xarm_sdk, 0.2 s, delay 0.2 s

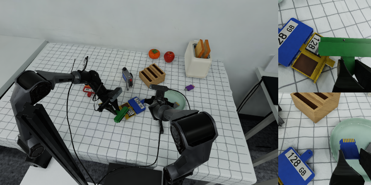R 349 -206 79, 74 -6 -68, -6 -100 3, 31. L 256 13 54, -29 -55 -78, -93 35 9, 20. Camera -158 -172 766, 61 9 -78, 16 -99 1
right.set_servo_cartesian([349.4, -206.2, 79.1, 177.8, -47.5, -1.6])
right.set_gripper_position(262)
left.set_servo_cartesian([256.2, 13.1, 54.3, 173.1, -38.0, -106.6])
left.set_gripper_position(169)

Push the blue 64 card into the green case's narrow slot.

right.set_servo_cartesian([316.3, -181.6, 87.5, 177.7, -44.1, 20.1])
right.set_gripper_position(0)
left.set_servo_cartesian([256.8, 13.0, 54.5, 173.3, -38.0, -106.7])
left.set_gripper_position(0)
